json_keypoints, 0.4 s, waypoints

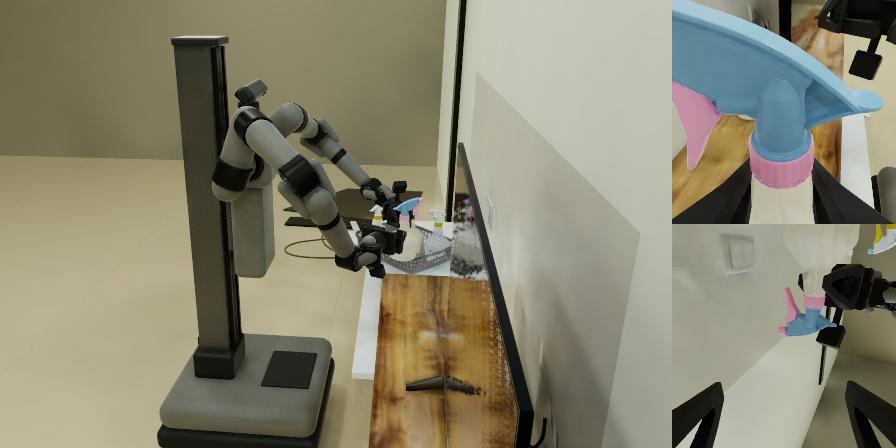R 438 -8 260, 42 91 -3, -91 42 -1, 77. L 474 173 220, 26 -94 -22, -97 -26 -2, 34. Base. Camera 458 -1678 892, -10 93 -34, 99 11 0
{"right": {"points": [387.6, -117.4, 263.5, 481.7, -28.6, 260.7, 393.9, 11.8, 259.3]}, "left": {"points": [443.1, 285.6, 245.7, 447.7, 165.6, 219.2, 500.1, 179.6, 220.1]}, "base": [0.0, 0.0, 0.000]}

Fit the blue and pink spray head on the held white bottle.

{"right": {"points": [387.6, -117.4, 263.5, 482.1, -28.8, 260.7, 393.5, 12.0, 259.3]}, "left": {"points": [419.8, 320.9, 238.8, 471.7, 215.3, 213.2, 488.8, 225.6, 213.4]}}
